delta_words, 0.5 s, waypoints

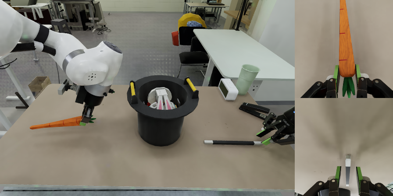R 467 522 407, -51 86 1, -1 0 -100, 30. L -261 501 480, -45 89 -7, -15 0 99, 30. Camera 562, 1 62 78, 100 -1 0

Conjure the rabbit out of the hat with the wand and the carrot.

R left 11 down 21 away 1 tipaway 0 close 1 L tipaway 0 close 30
